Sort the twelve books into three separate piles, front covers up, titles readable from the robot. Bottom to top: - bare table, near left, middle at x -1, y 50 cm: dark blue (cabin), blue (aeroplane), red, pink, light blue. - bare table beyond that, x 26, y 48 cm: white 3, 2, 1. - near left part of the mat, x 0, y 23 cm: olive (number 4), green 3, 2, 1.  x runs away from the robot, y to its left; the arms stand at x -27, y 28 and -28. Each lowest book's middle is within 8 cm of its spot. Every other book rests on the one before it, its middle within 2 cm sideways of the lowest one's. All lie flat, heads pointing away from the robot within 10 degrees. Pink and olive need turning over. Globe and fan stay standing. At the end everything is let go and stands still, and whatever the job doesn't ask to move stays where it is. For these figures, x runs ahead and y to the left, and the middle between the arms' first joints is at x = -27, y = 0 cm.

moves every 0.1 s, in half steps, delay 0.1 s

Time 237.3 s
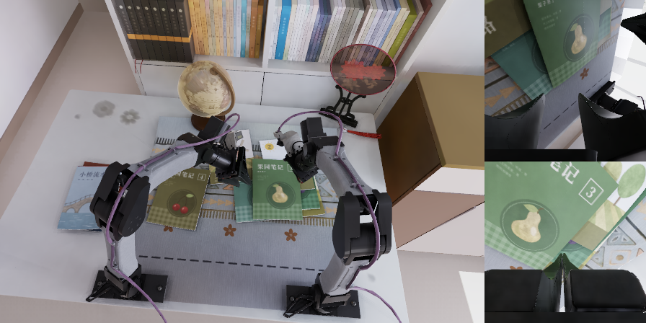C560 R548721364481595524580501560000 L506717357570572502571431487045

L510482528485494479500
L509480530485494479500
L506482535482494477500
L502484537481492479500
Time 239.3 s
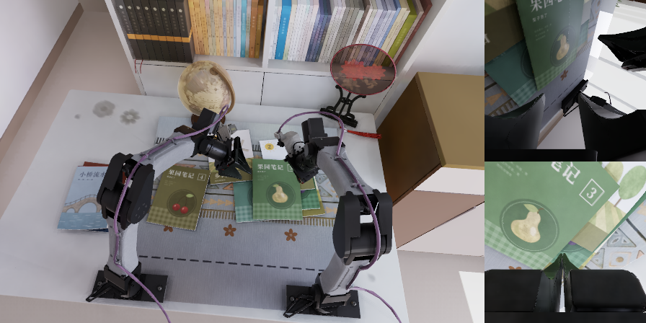C560 R548722365479595525579501561000 L508714364580559499559420497045

R501554494 L513578480494498485500
R501552492 L510594465480498497500
R501544494 L512584465479498503500
R501534496 L517566472485500504500
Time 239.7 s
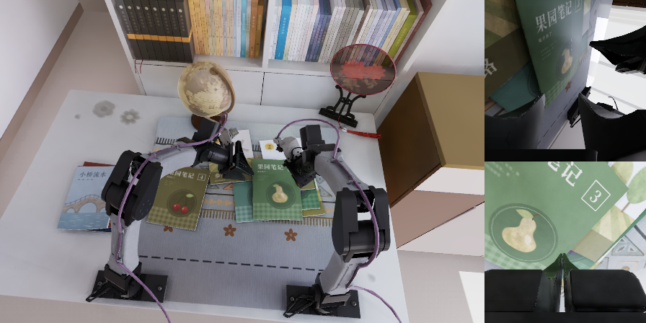C560 R549730364479595525579501561000 L510725366584554501554416496045

R501530496 L517554472489500504500
R501520496 L515542470489500506500
R501520496 L511540471489500506500
R500520498 L508540475491498505500
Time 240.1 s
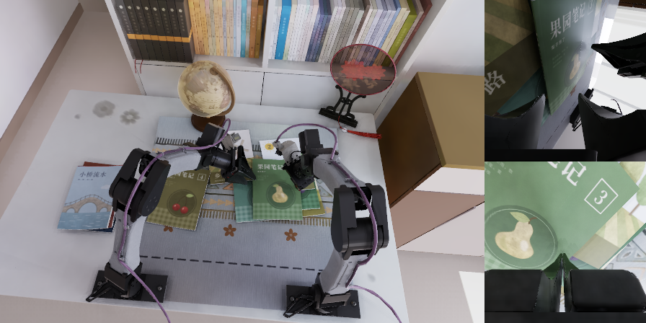C560 R549734364479595525579501561000 L512729365584554500554416497045

R500520498 L508540477491498505500
R501520496 L506540475491498507500
R500518498 L506540475491500507500
R498522498 L508538475491500507500
